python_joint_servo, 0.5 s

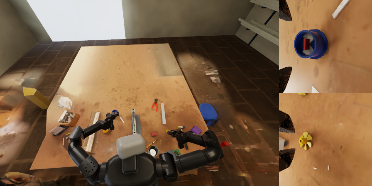R joints 18 -112 27 -122 79 -5 14, 360 -417 69, 46 9 -88, -21 98 -1, 32. L joints -78 50 -103 -93 -72 -3 -44, 629 243 95, 74 4 -67, -6 100 -1, 91. Camera -49 -51 1307, 63 -3 -78, -6 -100 -1
right.servo_j([0.312, -1.956, 0.478, -2.121, 1.376, -0.095, 0.251])
right.gripper.move(0.032)
left.servo_j([-1.353, 0.880, -1.803, -1.616, -1.260, -0.045, -0.769])
left.gripper.move(0.091)

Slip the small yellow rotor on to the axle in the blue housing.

right.servo_j([0.344, -1.923, 0.435, -2.098, 1.394, -0.116, 0.256])
right.gripper.move(0.033)
left.servo_j([-1.292, 0.858, -1.769, -1.571, -1.286, -0.034, -0.753])
left.gripper.move(0.090)
